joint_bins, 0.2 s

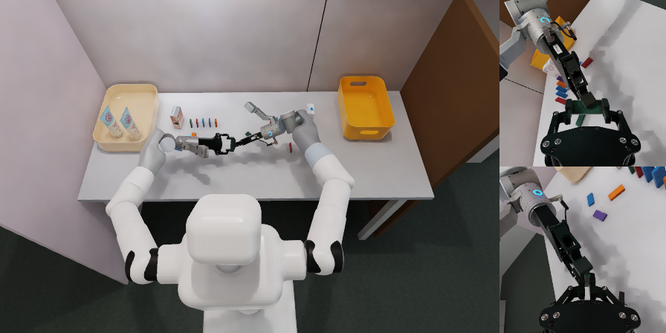R joints 70 21 -77 -47 70 47 57, 538 -2 108, -3 87 -49, 67 -34 -66, 6. L joints -58 32 68 -53 -22 -47 -50, 537 19 113, 8 -97 -23, -66 12 -74, 43. Camera -193 -46 1184, 50 -1 -87, -3 -100 -1

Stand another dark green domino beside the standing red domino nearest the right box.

128 128 127 129 128 128 129 0 128 128 128 128 128 128 128 0
